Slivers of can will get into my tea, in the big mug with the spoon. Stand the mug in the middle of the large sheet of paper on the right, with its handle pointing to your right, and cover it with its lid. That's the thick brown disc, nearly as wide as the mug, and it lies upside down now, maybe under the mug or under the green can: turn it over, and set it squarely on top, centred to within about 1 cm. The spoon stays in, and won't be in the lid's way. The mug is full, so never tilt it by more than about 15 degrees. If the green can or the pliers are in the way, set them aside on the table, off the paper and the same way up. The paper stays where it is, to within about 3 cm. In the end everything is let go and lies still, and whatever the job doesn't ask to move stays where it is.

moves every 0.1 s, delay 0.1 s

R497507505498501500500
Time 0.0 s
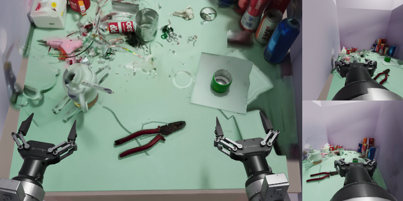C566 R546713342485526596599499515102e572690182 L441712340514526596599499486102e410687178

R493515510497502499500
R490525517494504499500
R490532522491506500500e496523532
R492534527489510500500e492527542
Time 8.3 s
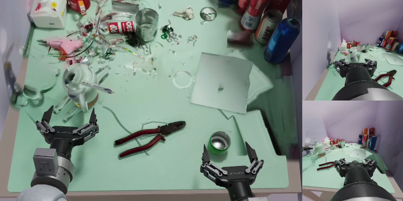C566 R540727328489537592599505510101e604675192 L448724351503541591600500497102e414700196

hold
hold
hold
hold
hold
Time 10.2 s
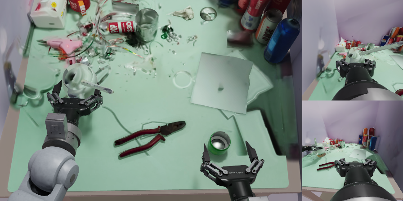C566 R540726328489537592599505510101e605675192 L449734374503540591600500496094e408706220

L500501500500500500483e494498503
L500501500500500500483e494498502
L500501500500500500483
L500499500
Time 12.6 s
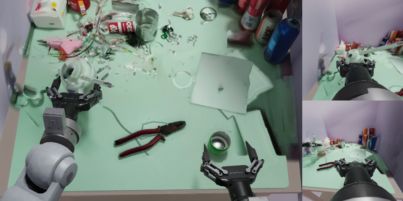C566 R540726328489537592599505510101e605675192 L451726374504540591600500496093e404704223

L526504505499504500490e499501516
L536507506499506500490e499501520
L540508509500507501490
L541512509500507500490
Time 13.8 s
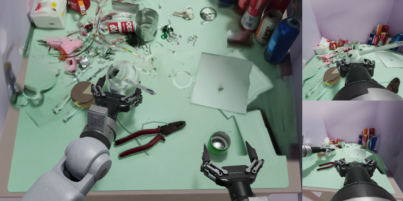C566 R540726328489537592599505510101e605675192 L478740379519541589598500479093e407706237

L502509499
L502505499
L503502499
L502502499
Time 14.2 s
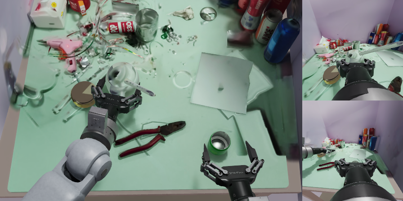C566 R540726328489537592599505510101e605675192 L478742379519541589598501479093e407706237

L502502499
L502502499
L502502499
L502502499
L501502499
hold
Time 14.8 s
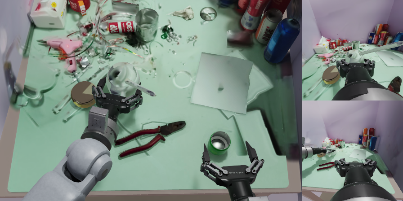C566 R540726328489537592599505510101e605675192 L478742379519541589598500479093e407706237

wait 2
L500501499500501500514
L500501499500501500510
R500500501 L497497492500500500508
R500500503 L495493485
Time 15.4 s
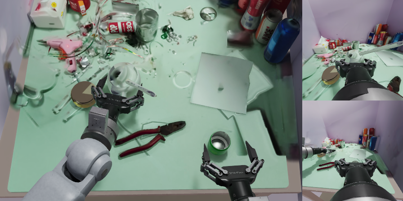C566 R540726328489537592599505510101e604675192 L479741378520540589598500478100e406706236

R495498514499500505500 L494488479
R491497523497501508500 L493484477
R483494535494503513500 L494485478
R474492542492503519500 L495486481
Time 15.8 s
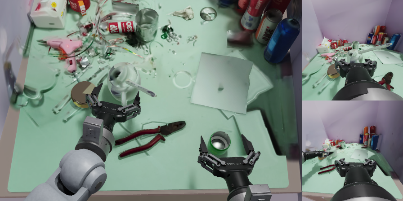C566 R537726333486539591599511510101e603679195 L477738371520541589598500478101e403705231

R465487548490503521500 L494489484500500499500
R460488550486503521500 L494490486
R456485549485502517500 L494491489500500498500e486493493
R455485547484501512500 L495491490e486492495
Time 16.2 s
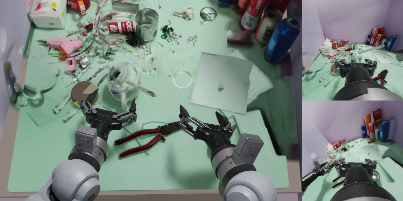C566 R521724352475551582590543500101e586699214 L474733364520540589598498478101e399702225

R459487538485499507500e461521578 L495493492
R464488531488497503500e481506576 L498495492500500499500
R468493525488495496500 L496496494
R466494522487494495500 L496496494500500499500
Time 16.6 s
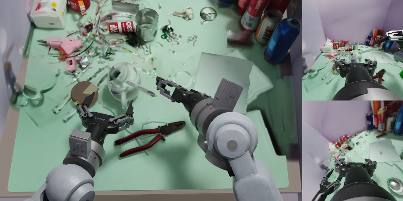C566 R506720365469566569586550491101e571708244 L473730361521540589598497478101e395700223

R464493521486493492500e492478584 L495496495
R467495520485492488500e488469586 L496496495500500499500
R470494517488491488500 L497496496
R476496513490492489500 L497497496e491495500
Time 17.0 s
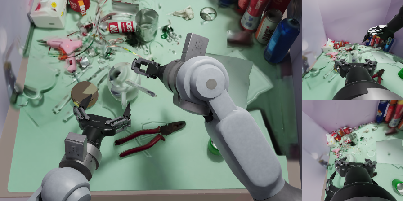C566 R493718372471582549592538492101e568698276 L471729359521540589598496479101e394699221

R479500508490492488500e523429575 L497497496500500499500e490494500
R489500511491492484500 L498497497
R487500509491491483500 L499497497
R484500506490491483500 L498498496500500499500
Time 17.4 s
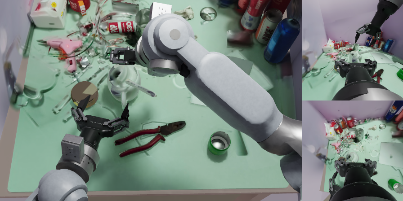C566 R483717374479593531597523499101e570674302 L471728358522540589598495479101e391698221

R487501503492492485500e472432539 L497498497
R491502502493493486500 L497498498
R495507498495494489500 L498499498
R495510495497496492500e480477509 L499499498
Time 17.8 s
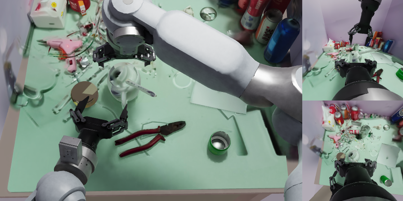C566 R476717373493598517599505510101e561651317 L470727357522539589598494479101e390697220

R499509495498498495500e491486505
R501503500
hold
hold
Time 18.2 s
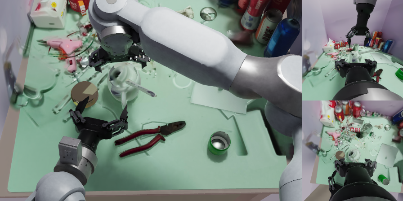C566 R475720371498599514599500513101e557646319 L470727356522539589598494479101e390697220

hold
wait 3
R500511501
R499522502500498500500
R499534501e498501500
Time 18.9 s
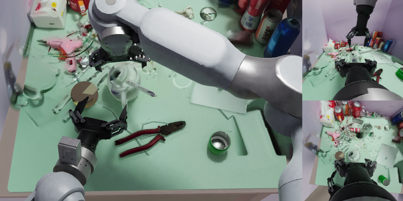C566 R476722372498599515599500513101e556647319 L470727356522539589598494479101e390697220

R499538501499498500500e496499500
R503533504
R502529504
R500524501
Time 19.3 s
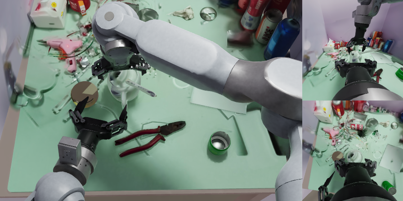C566 R475734373498599515599500515101e555648319 L470727356522539589598494479101e390697220

R499520500e496497501
R499514501e497493502
R502510503
R501505502501500500474
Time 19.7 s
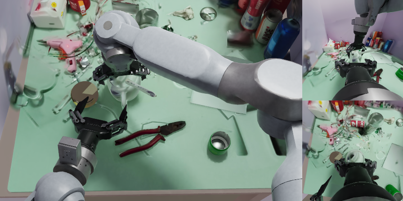C566 R475742374498599514599500516101e552648319 L470727356522539589598494479101e390697220

R500503500500500500474
R499502498500500501481
R499502498500500501483
R499502498499500500483e500497501
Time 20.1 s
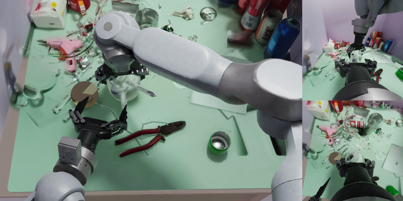C566 R475743374498599515599500515093e552648319 L470727356522539589598494479101e390697220

R499502498499500500483e499497501
R500500499
R500498499
R500491498
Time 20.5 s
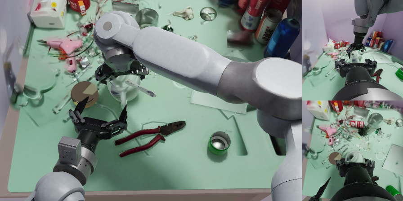C566 R475743374498599515599500515093e552647319 L470727356522539589598494479101e390697220

R500485499
R499479502
R498477504
R498484503
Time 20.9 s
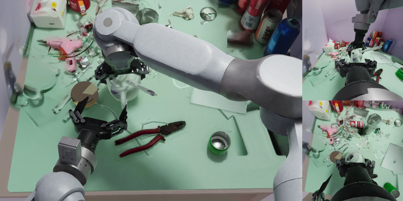C566 R475739373498599513599500515093e553646320 L470727356522539589598494479101e390697220

R499491503
R500496502
R499496502
R499496502
R499496502
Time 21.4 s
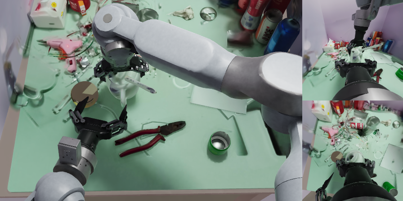C566 R475736373498599514599500516093e553644320 L470727356522539589598494479101e390697220

R500498501
hold
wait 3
R506498499500497500490
R513497497500493500490
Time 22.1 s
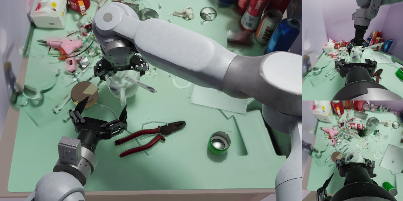C566 R475735374498599514599500516093e554644320 L470727356522539589598494479101e390697220

R517498498501492500490
R516500498500492500490
R514501497500492500490e509461505
R517499501501492499490
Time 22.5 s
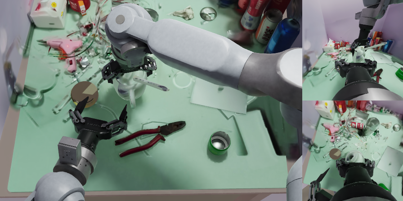C566 R480735372494599513596502527093e560638320 L470727356522539589598494479101e390697220

R521499502501491498490
R522500502500490498490
R524499503501489497490
R527500504501489497490e486455495
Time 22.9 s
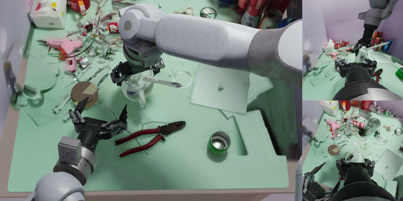C566 R486734372492599512592503539093e558617321 L470727356522539589598494479101e390697220

R529501503501488498490
R531500503501486498490e494472494
R534500503500484498490
R535500504500482498490
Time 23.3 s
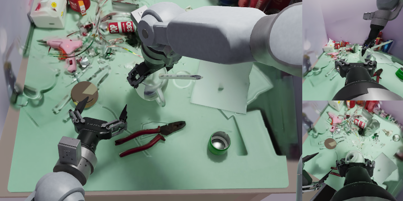C566 R496734372490599512582502557093e555602319 L470727356522539589598494479101e390697220

R536501504500482499490
R535501504500483499490
R536501505500482500490
R535501505500481500490
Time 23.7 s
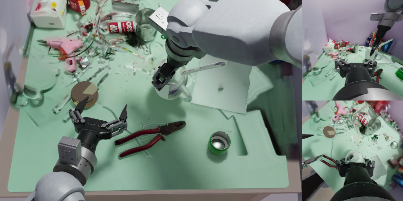C566 R509734373488599509563500578093e559598318 L470727356522539589598494479101e390697220

R540501507500479499490
R543501509500477499490
R545501511501476499490
R547502512501476499490
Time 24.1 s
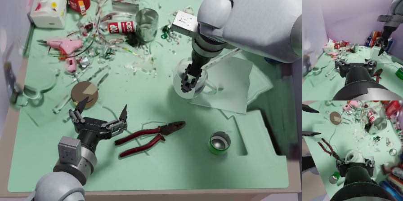C566 R523735374486599504533501594093e564598316 L470727356522539589598494479101e390697220

R543502512500477499490e521512499
R541504513500478499490e522516500
R530505512500483501490
R524506511500486500490
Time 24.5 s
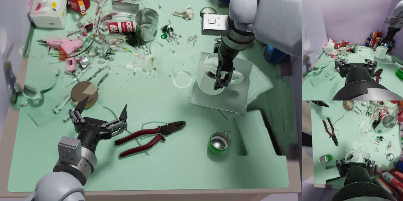C566 R539736378486599499499500600093e570601316 L470727356522539589598494479101e390697220

R520508509500490500490
R517510508500492499490e507517502
R511511506500496499490e507517502
R503511505500499501490
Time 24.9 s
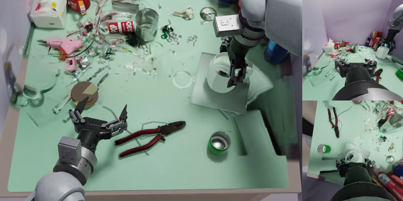C566 R545739380486599497483501599093e571606317 L470727356522539589598494479101e390697220

R501509503
R503508502
R502504502
R502502502
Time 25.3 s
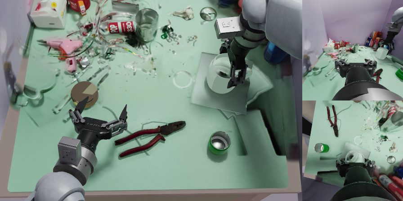C566 R546742381485599497483501598093e572610317 L470727356522539589598494479101e390697220

R502502501
R502502501
R501502501
R501502500
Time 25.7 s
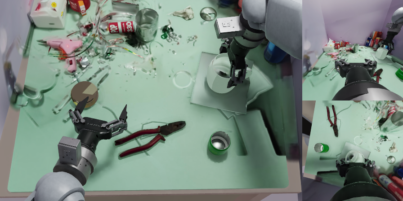C566 R546742382485599497483501598093e572610317 L470727356522539589598494479101e390697220

R501501500
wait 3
R501501500500500499514
R501501500500500499510
R502492500500500500508
R503483499 L500501500
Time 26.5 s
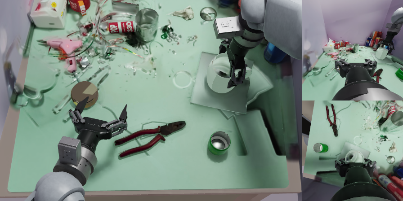C566 R546743382486599497482500598099e571610318 L470727356522539589598494479101e390697220

R504471499500499499500 L499504501500499500500
R504465498499498499500e513481492 L498508501500498500500
R501457495497490496500e506480493 L486521495498489502500
R497452494495483494500 L474532489497481504500
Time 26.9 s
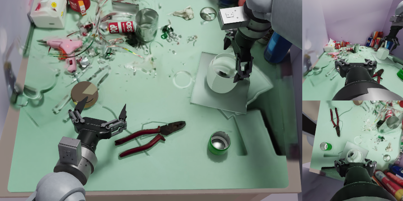C566 R548731381489599496479502598101e573603315 L467729357518539590598495483101e392697219

R491459494495479493500 L472531482493482503500
R493469496496480492500 L468525482490484503500
R496481495497485494500e491495500 L472512492492489502500
R497487497498490496500e498499500 L480507499494493500500
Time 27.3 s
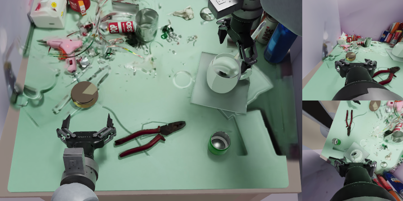C566 R547717379501599487454512588101e568597315 L455740352494548587600500507101e400701213

R496494497498496499500 L487502502497496500500
R498498498 L497499502e498500504
Le497499503
R499499498
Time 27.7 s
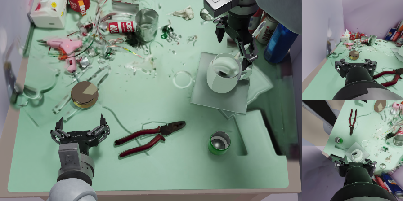C566 R546715379504599486449514585101e568597315 L451741352490552585599500512101e402702213

R499499498
hold
hold
hold
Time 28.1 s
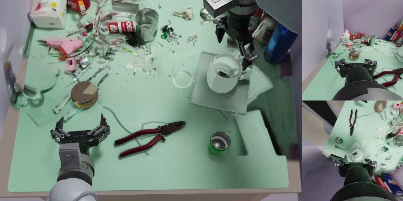C566 R546715379504599486449514585101e568597315 L451741352490552585599500512101e401701213

hold
L498505510
L497511520
L495517528
L494521531
L494520529
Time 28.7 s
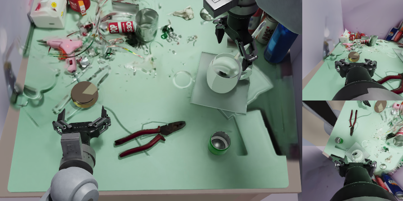C566 R546715378504599485449515585101e568597315 L450745360490551585599500511101e403703220

L495518524e500503523
L496515519e498501519
L496512515
L498510510
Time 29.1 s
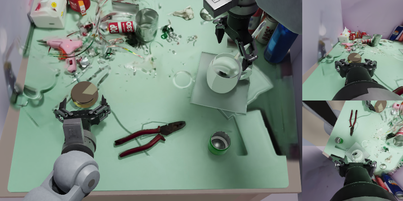C566 R546715378504599486449515585101e568597315 L449750369490551585599500512101e404705228

L499508508
L501505504500501500460
L500503502500500500460
L500502500500500500467
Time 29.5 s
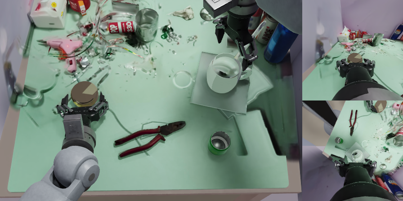C566 R546715378504599486449515585101e568597315 L449753373490552585599500511085e404705231

L500501500500500500483
L500499500500500500483
L500497500499500500483
L500491500
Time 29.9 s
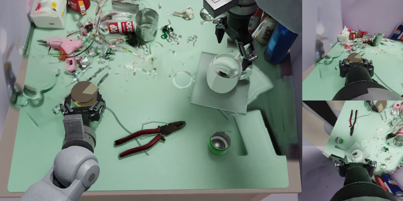C566 R546715378504599486449515585101e568597315 L449753373490551585599500511077e404705231

L500484501
L499479502e492497504
L499479501e490496505
L500486501
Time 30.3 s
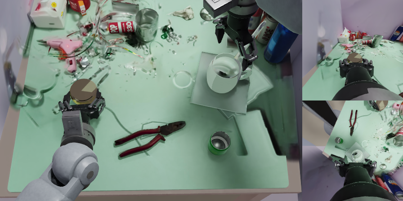C566 R546715378504599486449515585101e568597315 L448747373490553584599501512077e403705232

L502495500
hold
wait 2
R496500504501496500500 L501494499500500498490
R491500507502493500500 L502488498500499495490
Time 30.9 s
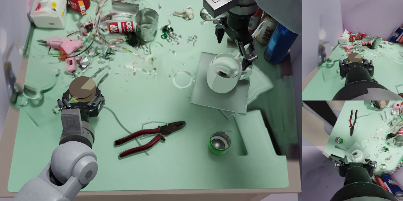C566 R546715378504599486448515584101e567597315 L449745373490552585599500511077e402704232

R486499509503487500500 L503488498501498490490
R485499509504483500500 L505491497501498487490e497498493
R480497506505477500500e500498499 L510493495500498482490e498499490
R476496504505471500500e504497498 L511491495500497479490
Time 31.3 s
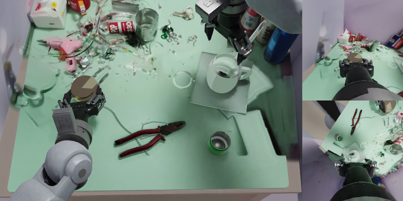C566 R541714382508599492432512572101e564595316 L452741371497554584598484513077e402704230

R471496500505468501500 L511491495500496476490
R473496499506468501500 L514491495500496474490
R473495496505467501500e511496496 L513492495500496473490
R474495494504466501500e518501497 L514492495500496473490
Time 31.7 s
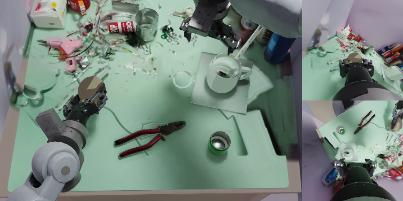C566 R531712384509599504406507534101e565592314 L458737369513554584586452518077e405705223

R472497492503468503500 L512492495499496474490
R475497491503469503500 L513492496499496474490
R477495492503470502500 L512492497500496475490
R479495492503472502500e516504497 L512494496499497476490
